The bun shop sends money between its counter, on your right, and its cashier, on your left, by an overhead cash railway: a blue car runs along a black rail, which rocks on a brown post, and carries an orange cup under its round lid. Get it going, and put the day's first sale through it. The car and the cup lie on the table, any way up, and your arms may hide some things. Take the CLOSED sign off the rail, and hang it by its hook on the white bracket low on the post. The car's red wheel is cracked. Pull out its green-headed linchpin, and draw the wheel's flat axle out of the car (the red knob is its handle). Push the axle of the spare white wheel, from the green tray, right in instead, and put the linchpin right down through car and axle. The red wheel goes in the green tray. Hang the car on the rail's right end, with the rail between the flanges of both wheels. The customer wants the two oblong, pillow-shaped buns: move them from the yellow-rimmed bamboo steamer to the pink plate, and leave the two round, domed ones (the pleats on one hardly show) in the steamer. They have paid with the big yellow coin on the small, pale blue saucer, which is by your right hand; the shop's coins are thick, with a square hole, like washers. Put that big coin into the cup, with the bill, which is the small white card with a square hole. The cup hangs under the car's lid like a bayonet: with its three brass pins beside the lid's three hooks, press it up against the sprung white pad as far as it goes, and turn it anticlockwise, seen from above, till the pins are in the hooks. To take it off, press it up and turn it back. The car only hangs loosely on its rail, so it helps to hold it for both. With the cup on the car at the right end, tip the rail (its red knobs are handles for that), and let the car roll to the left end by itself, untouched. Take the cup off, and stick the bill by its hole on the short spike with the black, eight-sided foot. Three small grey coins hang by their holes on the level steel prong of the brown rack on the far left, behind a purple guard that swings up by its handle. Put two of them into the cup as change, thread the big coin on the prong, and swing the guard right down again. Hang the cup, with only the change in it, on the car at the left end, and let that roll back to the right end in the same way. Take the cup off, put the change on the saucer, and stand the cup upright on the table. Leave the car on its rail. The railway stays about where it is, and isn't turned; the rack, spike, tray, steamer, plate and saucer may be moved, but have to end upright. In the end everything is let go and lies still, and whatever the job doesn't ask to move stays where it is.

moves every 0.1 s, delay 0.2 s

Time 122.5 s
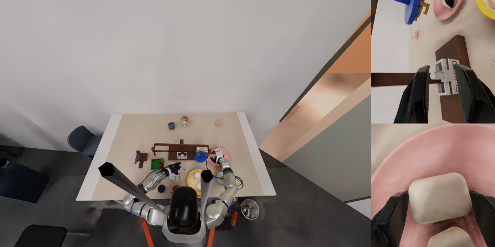C551 R561766378481575563595500530062e566709307 L495730345573536557492589455025e425719289

hold
R503482491
R506464481
R509460465500494502500
R496471457500487505500
R501481455501485504493
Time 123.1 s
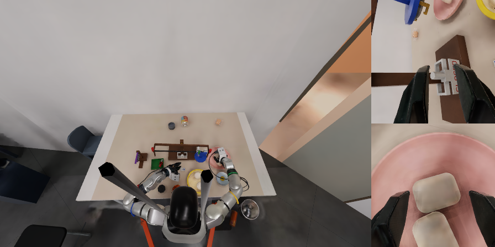C551 R567755373483574565596496529062e572703300 L495730345573536557492589455025e425719289

R499488459503484503493
R499494465502486503500
R502502465503487503495
R502508464503486503500
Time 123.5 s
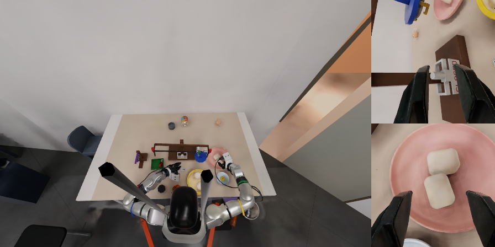C551 R570749357471572563590499543056e580696287 L495730345573536557492589455025e425719289

R503511465503486503500
R501511467504485503500
R503512466504486503500
R505512467504488503500
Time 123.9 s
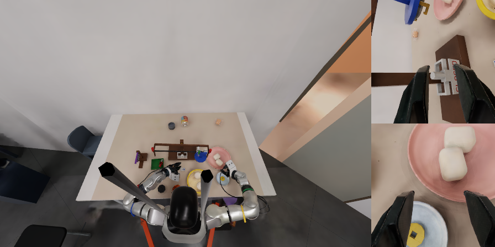C551 R571752345459569560582500557052e582695279 L495730345573536557492589455025e425719289

R504507479503492502500
R504506482502494501492
R505507482501495501492
R506509481500495501500
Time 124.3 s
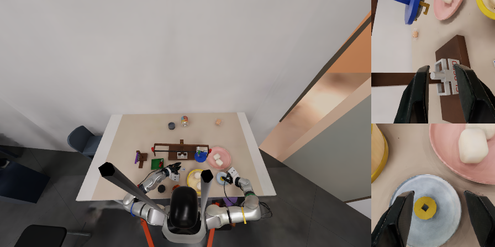C551 R572755337450565557575499566049e583696276 L495730345573536557492589455025e425719289

R506508484501496501500
R504506487501497501500
R503505489500498502500
R503505490500499501500
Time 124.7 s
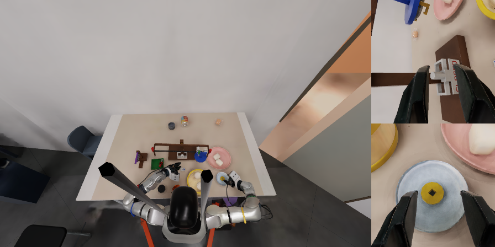C551 R573757332446564554570498571045e583698276 L495730345573536557492589455025e425719289

R504506490500499501500
R504506489
R504505491499500501500
R504503493
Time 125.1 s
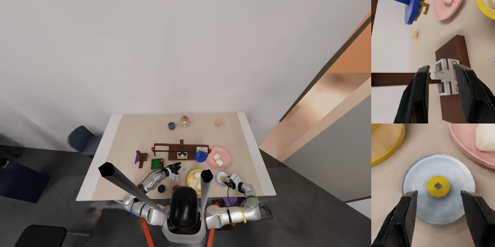C551 R574758329444563553567497574045e583699276 L495730345573536557492589455025e425719289

R504503495
R503503496
R503503496
R502504496
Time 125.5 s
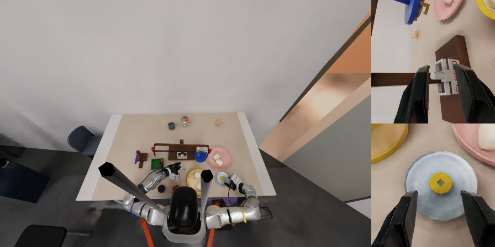C551 R574758328443563553567497575045e583699276 L495730345573536557492589455025e425719289

R502504496
R502502498
hold
hold
